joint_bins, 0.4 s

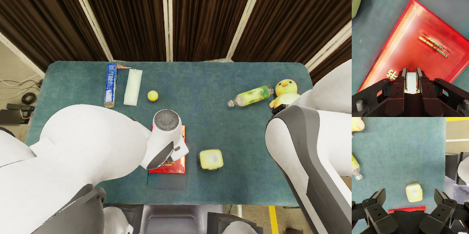R joints 0 -41 -1 -154 0 112 44, 322 -257 307, -3 1 -100, -100 0 3, 85. L joints -29 9 -1 -158 1 168 65, 329 56 34, 0 0 -100, -63 78 0, 16. Camera 144 13 850, 37 3 -93, 10 -99 1

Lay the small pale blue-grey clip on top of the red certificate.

128 128 128 128 128 128 128 255 128 129 128 128 128 129 128 116
